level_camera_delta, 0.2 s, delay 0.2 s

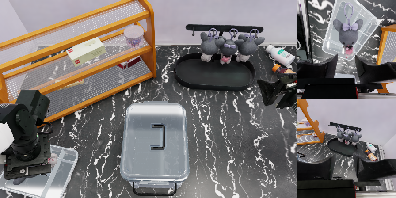R 303 506 396, -29 2 96, 96 1 29, 57. L -322 618 221, -35 94 -2, -26 -8 96, 57. Camera 705, -5 83 56, 100 6 0

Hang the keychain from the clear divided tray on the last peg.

R500500500500500500501 L491521509501500500499
